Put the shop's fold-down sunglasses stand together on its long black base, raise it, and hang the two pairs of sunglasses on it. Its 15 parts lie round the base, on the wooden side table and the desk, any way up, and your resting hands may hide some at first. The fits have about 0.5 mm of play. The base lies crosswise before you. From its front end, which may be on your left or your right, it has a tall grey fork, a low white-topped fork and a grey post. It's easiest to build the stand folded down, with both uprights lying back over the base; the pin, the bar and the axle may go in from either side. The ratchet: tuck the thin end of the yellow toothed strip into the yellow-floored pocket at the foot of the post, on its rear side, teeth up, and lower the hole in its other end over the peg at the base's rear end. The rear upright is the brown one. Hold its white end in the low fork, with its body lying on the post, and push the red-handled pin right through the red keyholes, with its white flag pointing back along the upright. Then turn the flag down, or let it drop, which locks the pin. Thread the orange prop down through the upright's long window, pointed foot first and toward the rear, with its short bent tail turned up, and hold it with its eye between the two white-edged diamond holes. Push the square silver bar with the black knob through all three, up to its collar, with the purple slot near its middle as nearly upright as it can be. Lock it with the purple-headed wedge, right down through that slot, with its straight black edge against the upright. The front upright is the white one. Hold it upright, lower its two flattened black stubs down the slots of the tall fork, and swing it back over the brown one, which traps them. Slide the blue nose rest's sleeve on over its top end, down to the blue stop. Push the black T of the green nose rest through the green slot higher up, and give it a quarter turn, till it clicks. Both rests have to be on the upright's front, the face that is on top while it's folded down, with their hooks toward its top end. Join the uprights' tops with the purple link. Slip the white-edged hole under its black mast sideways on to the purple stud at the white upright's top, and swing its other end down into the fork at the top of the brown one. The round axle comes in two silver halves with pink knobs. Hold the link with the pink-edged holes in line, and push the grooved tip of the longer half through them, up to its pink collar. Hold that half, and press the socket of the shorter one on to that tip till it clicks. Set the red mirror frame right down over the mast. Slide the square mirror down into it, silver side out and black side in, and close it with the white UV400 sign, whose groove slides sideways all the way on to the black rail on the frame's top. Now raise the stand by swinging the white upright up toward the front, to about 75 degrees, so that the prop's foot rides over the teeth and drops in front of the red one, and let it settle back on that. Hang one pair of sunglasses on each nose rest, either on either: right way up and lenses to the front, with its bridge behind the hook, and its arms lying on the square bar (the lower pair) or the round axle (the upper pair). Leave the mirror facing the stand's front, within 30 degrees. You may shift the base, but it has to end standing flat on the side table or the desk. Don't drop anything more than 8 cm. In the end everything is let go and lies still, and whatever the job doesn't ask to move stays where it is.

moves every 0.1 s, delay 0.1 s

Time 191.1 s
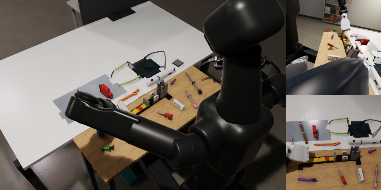C548 R581726490424527441436479574098e670727452 L473759441474596514577512563015e455664384

L499500503
L499500503500502500490
L500500503
L499500503500503500490
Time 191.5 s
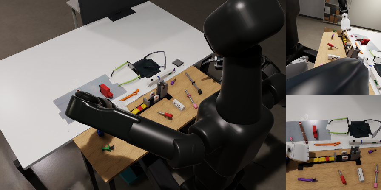C548 R581726490424527441436479574098e670727452 L473759441475596514578511562015e455664384

L499500503
L499501503500502500490
L499500505501503500490
L499500506501503501490
